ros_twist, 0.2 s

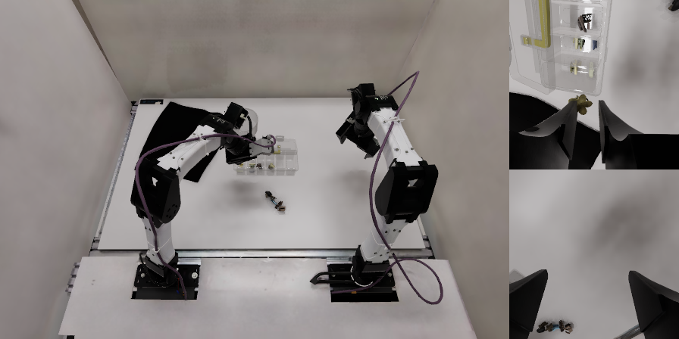R 388 -316 166, 29 -29 -91, -70 -71 1, 86. L 375 78 122, 22 -39 -90, -97 -5 -22, 23. Camera -183 23 954, 52 1 -85, 0 -100 -1

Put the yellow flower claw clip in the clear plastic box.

right_twist: {linear: {x: 0.000, y: 0.000, z: 0.000}, angular: {x: 0.00, y: 0.00, z: 0.00}}
right_gripper: {position: 0.086}
left_twist: {linear: {x: 0.018, y: 0.009, z: -0.025}, angular: {x: 0.00, y: 0.00, z: -0.02}}
left_gripper: {position: 0.016}
